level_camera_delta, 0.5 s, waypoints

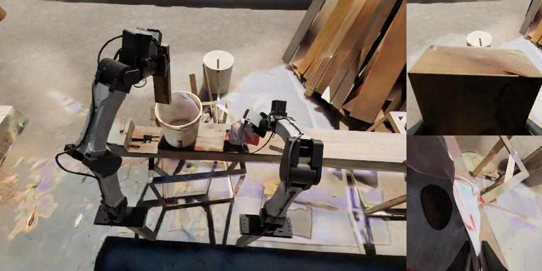R 239 819 590, -41 75 53, 42 -36 83, 10. L -148 462 607, 19 47 86, 98 -4 -19, 56. Camera 925, 1 84 54, 100 -1 0

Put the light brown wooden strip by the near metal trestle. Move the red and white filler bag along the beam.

R513485502506527497490 L434535508483497507459
